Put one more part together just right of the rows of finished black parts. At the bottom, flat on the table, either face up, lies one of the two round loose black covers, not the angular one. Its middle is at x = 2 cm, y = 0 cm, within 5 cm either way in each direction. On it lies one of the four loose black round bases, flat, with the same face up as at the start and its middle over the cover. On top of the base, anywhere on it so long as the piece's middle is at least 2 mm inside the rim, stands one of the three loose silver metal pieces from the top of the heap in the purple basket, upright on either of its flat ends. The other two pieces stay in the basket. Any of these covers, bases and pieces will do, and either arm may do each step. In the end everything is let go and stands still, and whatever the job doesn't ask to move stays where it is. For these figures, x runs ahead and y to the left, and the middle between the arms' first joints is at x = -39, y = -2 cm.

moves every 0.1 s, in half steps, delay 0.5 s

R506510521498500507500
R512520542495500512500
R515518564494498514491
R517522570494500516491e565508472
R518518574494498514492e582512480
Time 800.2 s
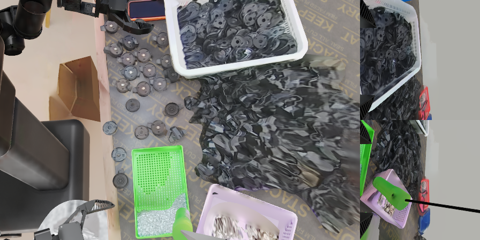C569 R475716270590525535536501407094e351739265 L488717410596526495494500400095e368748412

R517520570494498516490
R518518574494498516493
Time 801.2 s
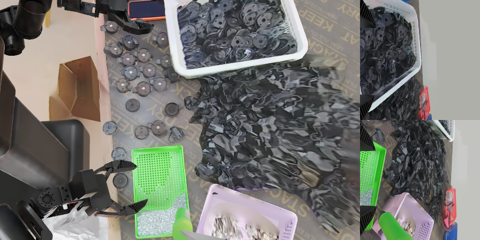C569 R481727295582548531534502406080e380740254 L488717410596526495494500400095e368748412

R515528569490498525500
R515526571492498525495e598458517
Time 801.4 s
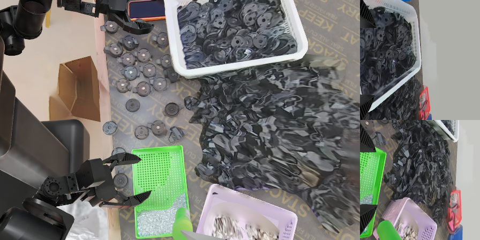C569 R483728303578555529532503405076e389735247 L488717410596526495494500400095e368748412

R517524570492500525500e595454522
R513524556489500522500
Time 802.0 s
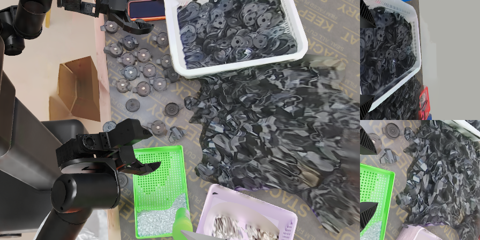C569 R486737319562575523531504405070e414723244 L488717410596526495494500400095e368748412

R515522562490500524494
R518520557491502521495
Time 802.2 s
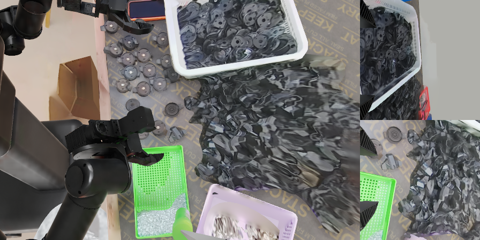C569 R487740325555581521530503405068e422718247 L488717410596526495494500400095e368748412

R517520555491502521495e550452569
R516522560490502525500e547450582
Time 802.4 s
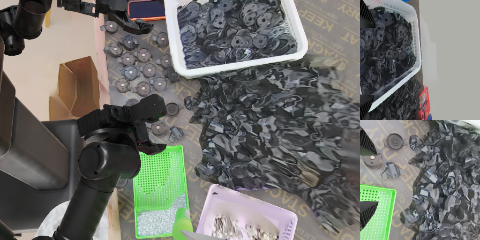C569 R488742332548586518529503404068e431711250 L488717410596526495494500400095e368748412

R517518555489502522500
R516526550489502522500
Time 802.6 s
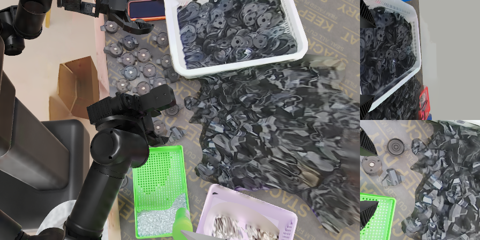C569 R489744338540590515529503404066e437706255 L488717410596526495494500400095e368748412

R514532544492502523500
R512530536493504519500e519454576
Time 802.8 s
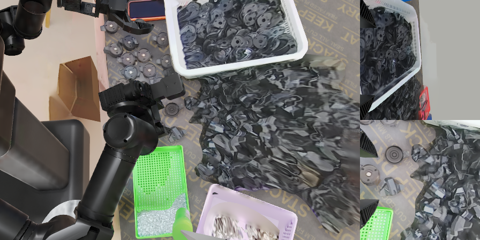C569 R490747344532594512529503404063e442702262 L488717410596526495494500400095e368748412

R511520524493504512500e514452552
R512518507493502506500
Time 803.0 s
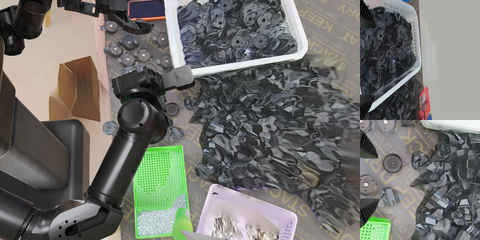C569 R492749351522597508528502404061e447697273 L488717410596526495494500400095e368748412

R505524503496500507500
R502524501496500507500
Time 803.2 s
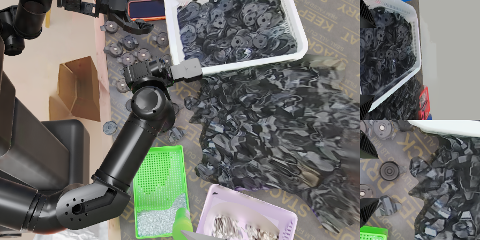C569 R493753356514599505528501404060e449694281 L488717410596526495494500400095e368748412

R501518504498500507500e504476524
R503514503e504472515
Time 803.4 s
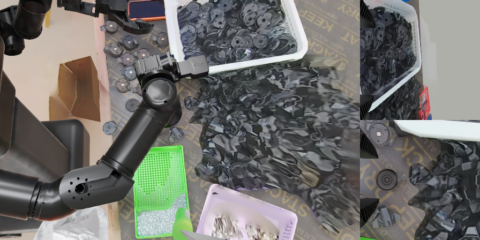C569 R493755359509600503526501404060e450691287 L488717410596526495494500400095e368748412

R509510495496500501500
R502512499
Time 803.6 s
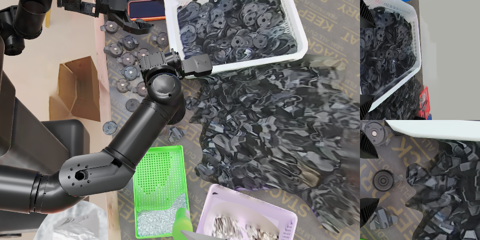C569 R494757360506600502526500404060e451689291 L488717410596526495494500400095e368748412

R501510502499502504500
R501512502
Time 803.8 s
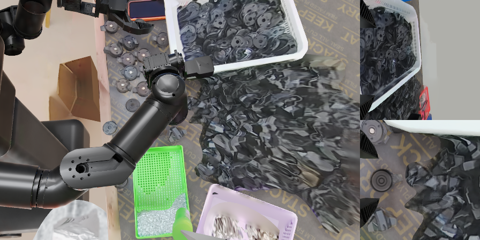C569 R493759360504600502526501404060e451689293 L488717410596526495494500400095e368748412

R499508502
R498504501e500494508
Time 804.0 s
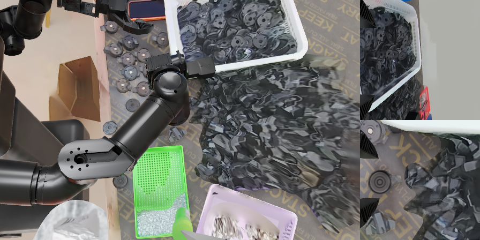C569 R494761360503600501526501404060e451686294 L488717410596526495494500400095e368748412

Re500492506
hold
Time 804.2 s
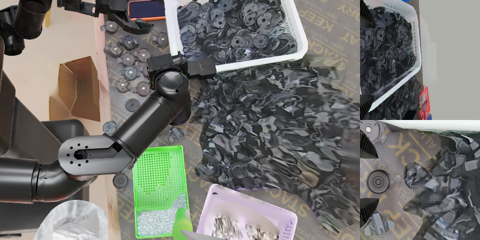C569 R494762360502600501526500403060e451686296 L488717410596526495494500400095e368748412

hold
hold
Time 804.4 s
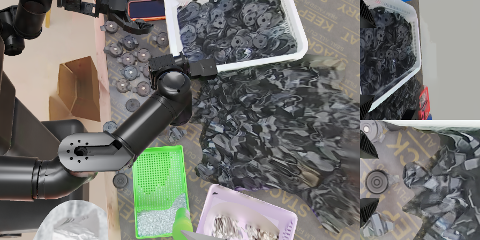C569 R494762361501600501525501403060e451686297 L488717410596526495494500400095e368748412

hold
R502508493
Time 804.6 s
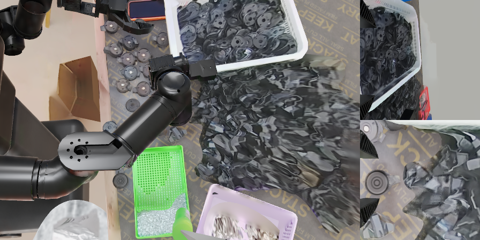C569 R494763361500600501525501403060e451686297 L488717410596526495494500400095e368748412

R503516487
R503526487
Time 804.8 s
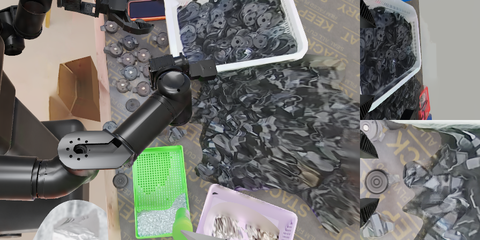C569 R494763360500600500525500403060e451686297 L488717410596526495494500400095e368748412

R498532494
R497526497
R498518499
R499510498498500501471
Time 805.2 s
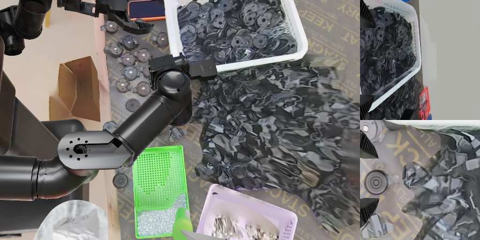C569 R494763360501600501526501403060e451686297 L488717410596526495494500400095e368748412

R498506499498500501471
R498504499498498501478
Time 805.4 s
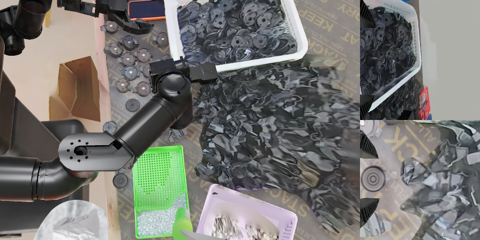C569 R495766359501600501525501403060e451687297 L488717410596526495494500400095e368748412

R498504499501500502491
R499504498501500502491
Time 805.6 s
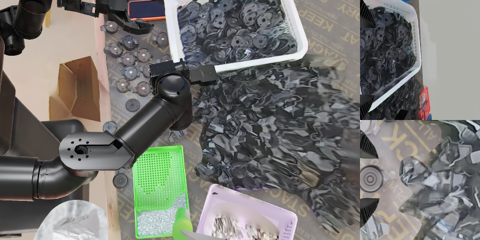C569 R495768359501600501525501403060e451688297 L488717410596526495494500400095e368748412

R499504498500500500491
R499490496
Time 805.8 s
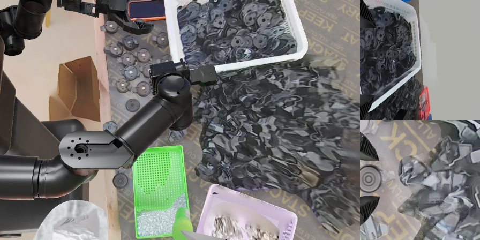C569 R495768359501600500525500403048e450688298 L488717410596526495494500400095e368748412

R499478496
R502470499
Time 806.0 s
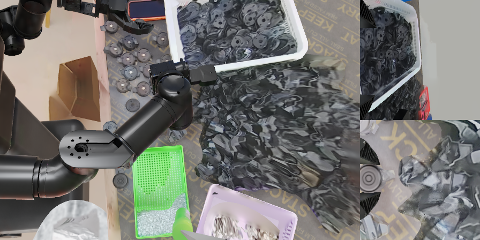C569 R495768359501600500526500403042e450688298 L488717410596526495494500400095e368748412

R502470501
R502482499
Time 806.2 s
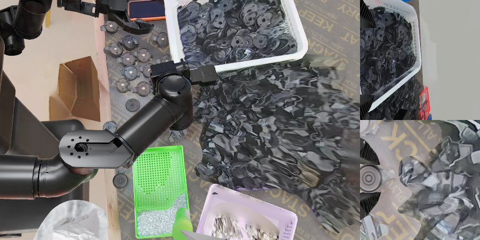C569 R495768359500600501526501403042e450688298 L488717410596526495494500400095e368748412

R504492499
hold
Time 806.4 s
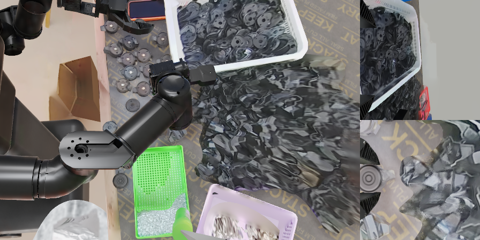C569 R494767359500600500526500403042e451687297 L488717410596526495494500400095e368748412

hold
hold
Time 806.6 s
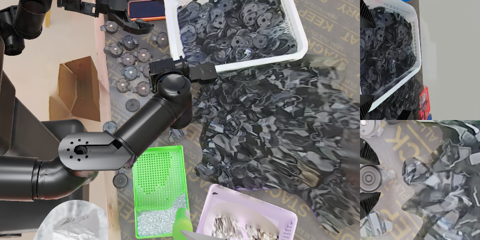C569 R494765359500600500526500403042e451686297 L488717410596526495494500400095e368748412

R492498502500490500490
R482500503500482500490
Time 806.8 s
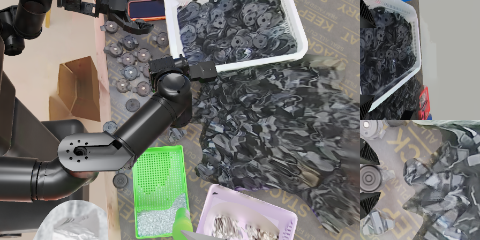C569 R494763359500600500526500403042e451686296 L488717410596526495494500400095e368748412

R471500506500472500490
R460500507500464500490
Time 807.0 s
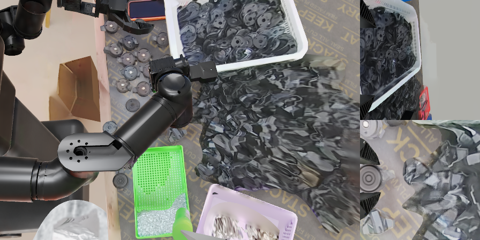C569 R494763359500600500526500403042e451686296 L488717410596526495494500400095e368748412

R460500507500462500490
R460500507500462500490
R471514506498472501490
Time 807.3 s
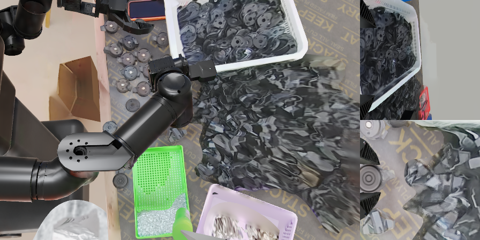C569 R493763359500600500530500405042e451686296 L488717410596526495494500400095e368748412

R481524505500484500490
R490524501500492500490
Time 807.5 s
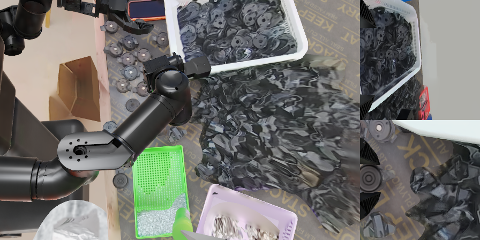C569 R489763360500600501543500410042e451685297 L488717410596526495494500400095e368748412

R494518500
R498514501
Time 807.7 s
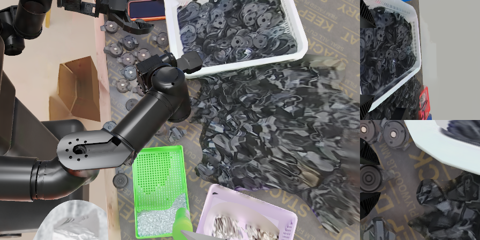C569 R485763361500600500555500417042e451685297 L488717410596526495494500400095e368748412

R498512501
R498510499
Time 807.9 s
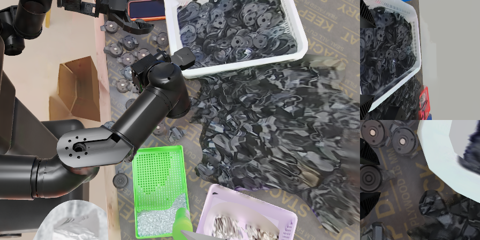C569 R483765361500600500560500420042e451685298 L488717410596526495494500400095e368748412

R498506501500500500516
R498504501500500500516e502492501
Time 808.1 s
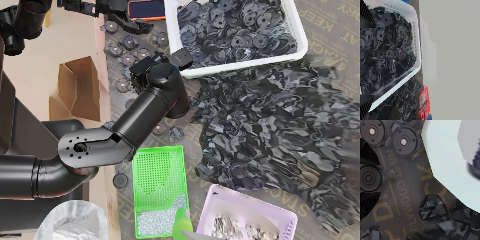C569 R483767361500600500562500421042e451686298 L488717410596526495494500400095e368748412

R498502501500500500513e502492501
R501500498498500501505
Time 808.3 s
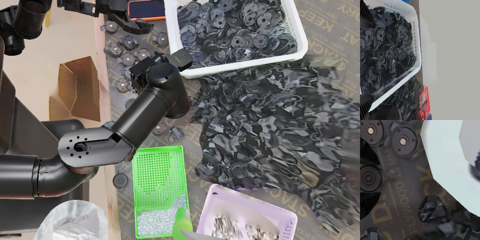C569 R483768361500600500562500421042e451687298 L488717410596526495494500400095e368748412

hold
hold
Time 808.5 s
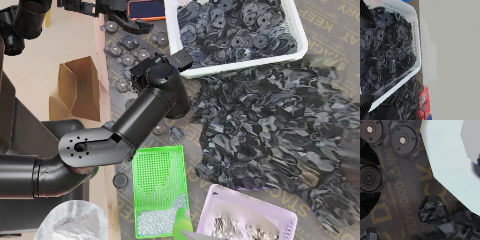C569 R483768361500600500562500421043e451687298 L488717410596526495494500400095e368748412

hold
hold
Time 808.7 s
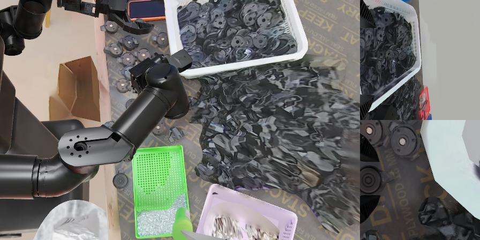C569 R482769362500600501562500421053e451686298 L488717410596526495494500400095e368748412

R500486500
R500470500
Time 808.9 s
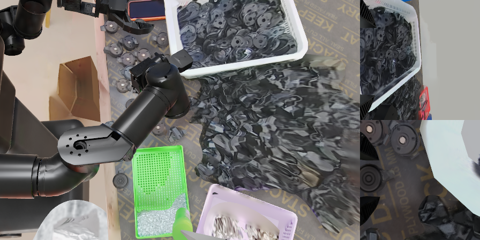C569 R483768361500600500562500421056e451686299 L488717410596526495494500400095e368748412

R504476499
R505490496
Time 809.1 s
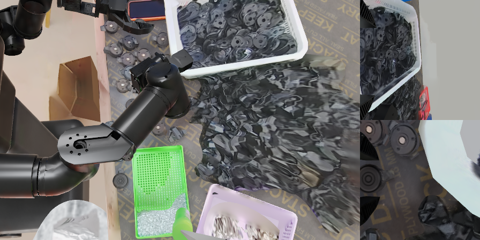C569 R482769361500600500562500421056e451686299 L488717410596526495494500400095e368748412

R503498497
R503498497
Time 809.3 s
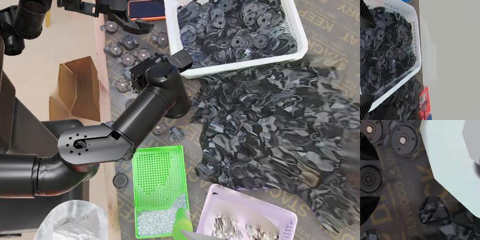C569 R482768361499600500562500421056e451686299 L488717410596526495494500400095e368748412

R503500497
R503500497
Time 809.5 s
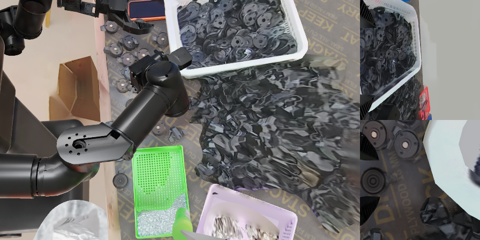C569 R482765362499600500562501421056e451684298 L488717410596526495494500400095e368748412

hold
R484496500
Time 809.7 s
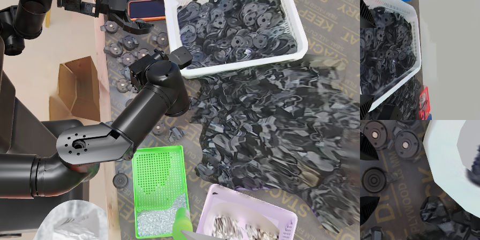C569 R482765362499600500562500421056e451684298 L488717410596526495494500400095e368748412

R465494501499498498500
R448496506500492500500
R444502507501490502500
R450504505501492502500
R459504503501494502500
R476502502
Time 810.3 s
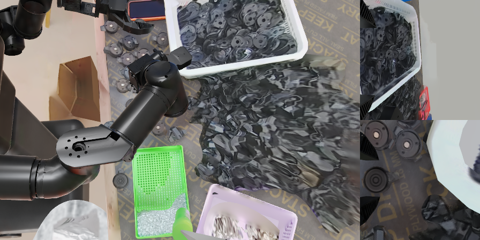C569 R481764361500600500561500421056e451684296 L488717410596526495494500400095e368748412

R480508503500496500500
R482512501e501492496
